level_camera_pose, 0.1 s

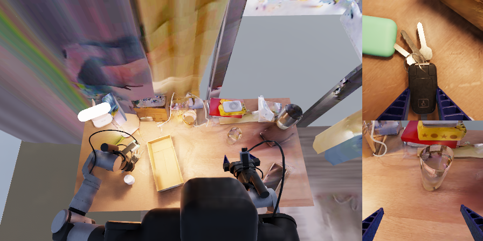R 250 1114 285, -14 57 81, 99 1 16, 103. L -281 1211 272, 21 95 22, 74 -1 -68, 35. Camera 1239, -1 92 39, 100 2 0
R563779321486557581599501516103 L430803318521595522574499432035

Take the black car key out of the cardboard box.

L430805318521595522574499432000
